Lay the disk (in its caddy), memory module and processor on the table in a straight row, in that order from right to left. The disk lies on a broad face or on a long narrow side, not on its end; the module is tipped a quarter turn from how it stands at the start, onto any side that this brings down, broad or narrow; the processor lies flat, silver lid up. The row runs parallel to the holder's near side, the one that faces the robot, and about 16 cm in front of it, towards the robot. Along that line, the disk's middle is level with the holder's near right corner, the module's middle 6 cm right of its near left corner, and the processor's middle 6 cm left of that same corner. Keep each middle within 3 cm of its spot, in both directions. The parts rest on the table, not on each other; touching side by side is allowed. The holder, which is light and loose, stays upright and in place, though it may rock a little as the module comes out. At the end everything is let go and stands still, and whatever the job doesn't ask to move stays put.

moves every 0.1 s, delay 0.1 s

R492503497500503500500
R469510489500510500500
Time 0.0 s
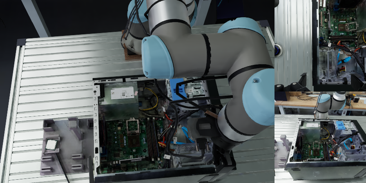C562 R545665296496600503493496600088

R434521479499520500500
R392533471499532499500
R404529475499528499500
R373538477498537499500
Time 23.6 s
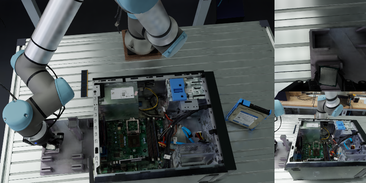C562 R419740318500600500600500503041

R500500500500500500489
R500500500500500500489
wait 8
R500499500
R500498500
R500497500
R500496500
R500493500
R500491500
R498477504
R496464508
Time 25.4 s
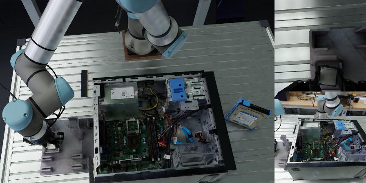C562 R420739318500600501600500504040

R492452526
R488444543
R484439558
R483438569
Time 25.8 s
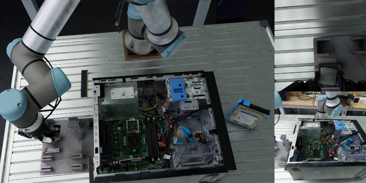C562 R418729323500600500600500504040

R487452555
R487452557
R486451559
R486451561
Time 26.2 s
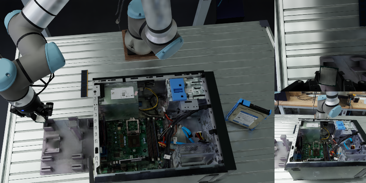C562 R414716338500600500600500504040

R485450562
R489462547
R493474532
R497485518
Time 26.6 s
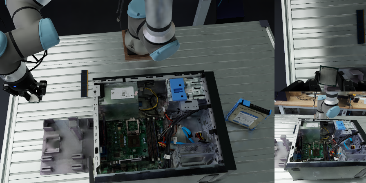C562 R410705351500600500600500504040

R499492509
R500497503
hold
R500502497
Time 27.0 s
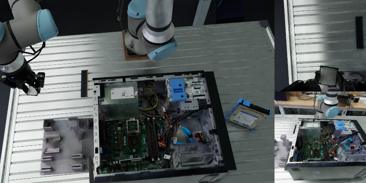C562 R409702355500600500600500504040

R500503496
R500503496
R500503497
R500502498
hold
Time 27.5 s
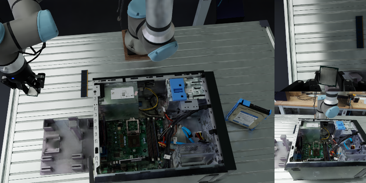C562 R409702355500600500600500504040

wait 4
R504500504
R515502512
R533507525500499500490
R553514539500497500490
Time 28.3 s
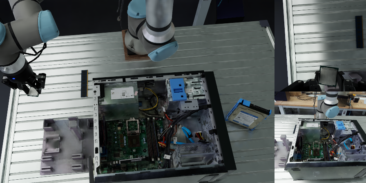C562 R410703355500600500600500504040

R574523551500496500490
R591534561500495500490
R605545566500494500490
R584538551500495500490
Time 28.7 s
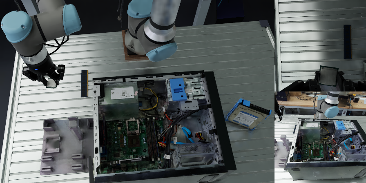C562 R425707367500600500600500506040

R588547551500495500490
R589554548500495500490
R593562548500495500490
R590565544500495500490
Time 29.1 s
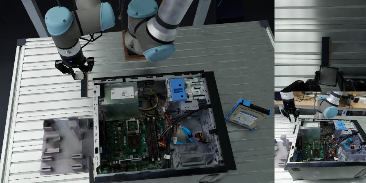C562 R447718381500600500599500511040

R579560537500496500490
R560548527500497500490
R540533518
R523520510
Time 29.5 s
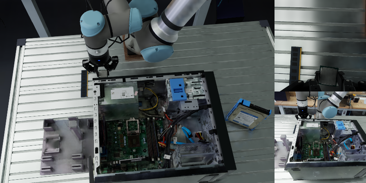C562 R466732391500600500599500514040

R512511505
R506506503
R503503501
R502501501
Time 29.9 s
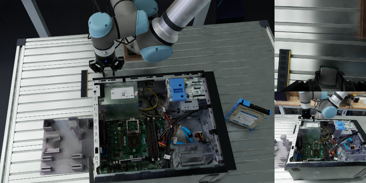C562 R470736393500600500599500515040

hold
hold
hold
hold
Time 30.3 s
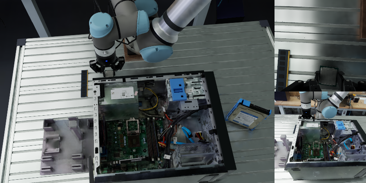C562 R470736393500600500599500515040

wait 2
R501503496
R502507493
R504510490
R505513489
R506514488
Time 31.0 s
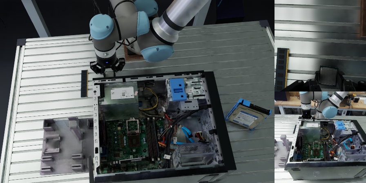C562 R471737392500600500599500515040

R507514487
R506513488
R506511489
R505509492
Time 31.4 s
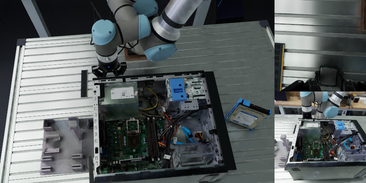C562 R472740389500600500599500515040

R504507494
R502505496500500500514
R502503497500500500512
R501502498500500500512
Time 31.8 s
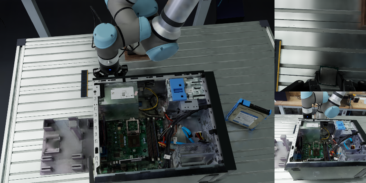C562 R473742387500600500599500515040

R501501499500500500512
R500501500500500500507
hold
hold
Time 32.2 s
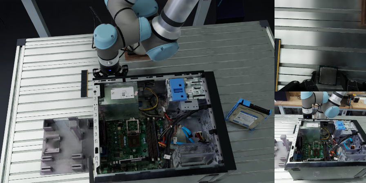C562 R473742387500600500599500515052

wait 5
R501485500500497500500
R502469499500495500500
R512450499500491500500
R522435498500489500500
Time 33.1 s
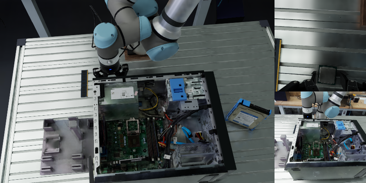C562 R474740387500600500599500517052

R539429498500487500500
R553428498500486500500
R546445499500489500505
R552447499499489500505
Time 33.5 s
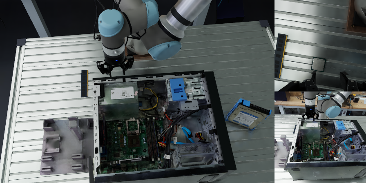C562 R481724387500600500596500527052

R556447499499488500505
R562443498499487500506
R568438498500486500500
R554451499500489500500
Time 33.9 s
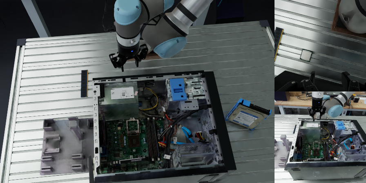C562 R494711387500600500593500536057

R555450499500489500500
R557448499500489501500
R557447499500488501500
R558447499500488500500
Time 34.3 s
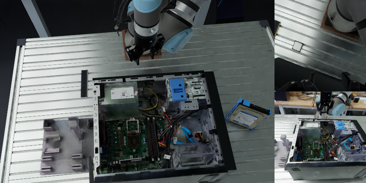C562 R508699387500600500589500545057

R544460500500491500500
R529473500500494500500
R517484500500497500500
R508492500
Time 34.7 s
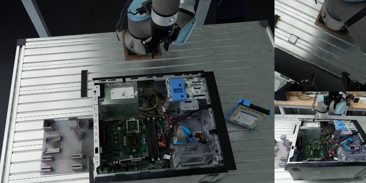C562 R519689387500600500585500552057

R504496500
R502498500
hold
hold
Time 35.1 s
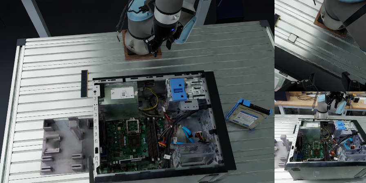C562 R521688387500600500585500553057

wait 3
R500499497
R503494490500498500500
R507488478500496500500
R515482463500493500500
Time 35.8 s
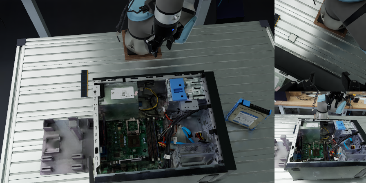C562 R521687386500600500585500553057

R525479448500490500500
R539479432500488500500
R556483420500486500500
R577490411500485500500
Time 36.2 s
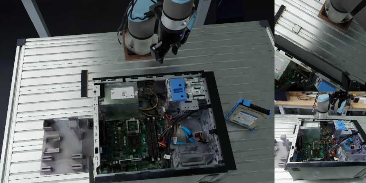C562 R526682375500600501581500559057

R599501408499483500500
R583505430499487500500
R599515435499487500500
R612524444500487500500
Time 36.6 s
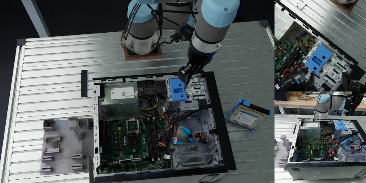C562 R546681356500600500572500569057

R592521459500490500500
R605529465500489500500
R610535474500489500500
R614540481500489500500
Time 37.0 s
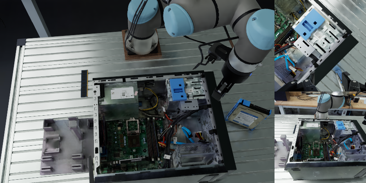C562 R570686345500600500566500576057

R607539489500490500500
R585533495499493500500
R558523499499495500500
R534514500
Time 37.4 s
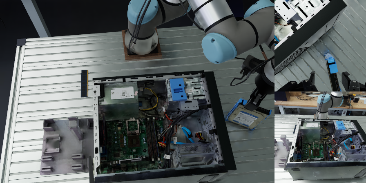C562 R595695342500600500559500581057

R518507501
R509503500
R504501500
R502501500
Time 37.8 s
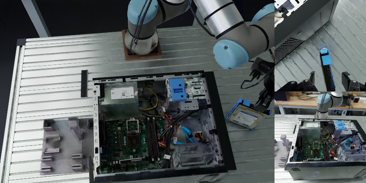C562 R601697342500600500558500582057

hold
hold
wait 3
R500505500501495500495
R500510500501489500495
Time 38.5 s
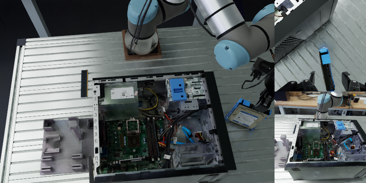C562 R602698342500600499557501582057

R501516499501484500495
R501519499500480500490
R501521499500484500500
R500522499500489500500
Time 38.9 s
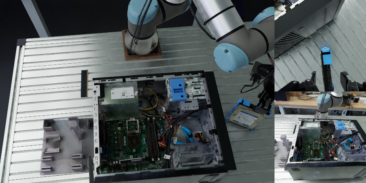C562 R602700342500600500548500588052

R500523500500493500500
R500523500500497500504
R500523500500498500505
R500522501500499500505
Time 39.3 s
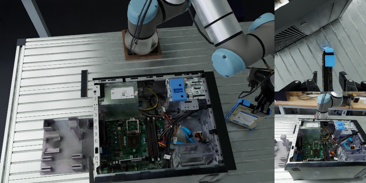C562 R602706342500600500541500591047

R500518501500500500505
R499516501
R499515501
R500515500
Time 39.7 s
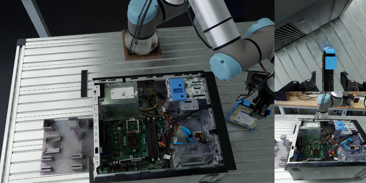C562 R602710342500600500541500591053

R500514500
R500514500
R500512500
R499511500
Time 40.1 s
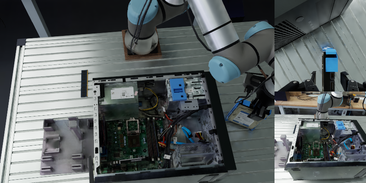C562 R602714342500600499541500591053

R499509501
R499509501
R499508501
R500508500
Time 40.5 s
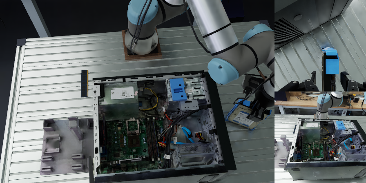C562 R602716342500600499541500591053

R500507500
R500507500
R500506500
R499506500
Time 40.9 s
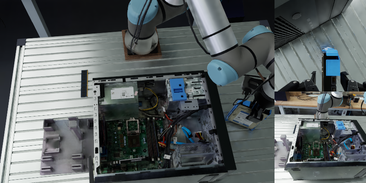C562 R602717342500600499541500591053

R499505500
R499505500
R499505500
R499505500
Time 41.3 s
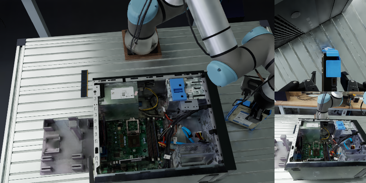C562 R602718342500600499541500591053

R500505501
R500505501
R500504501
R500504500
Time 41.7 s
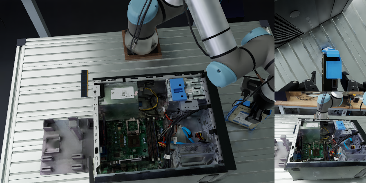C562 R602720342500600499541500591053

R500504500
R500504500
R499503501501500500460
R499503501501500500460
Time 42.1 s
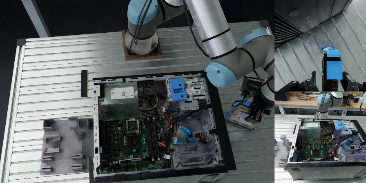C562 R602720342500600499541500591053

R499502501501500500460
hold
R500501501500499500464
R500501501500499500478
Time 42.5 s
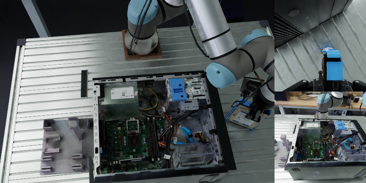C562 R602721342500600500541500591026

R500501501500500500480
R500501501500500500480
R500501501500500500480
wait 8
R500487501
R500473501
R500450501
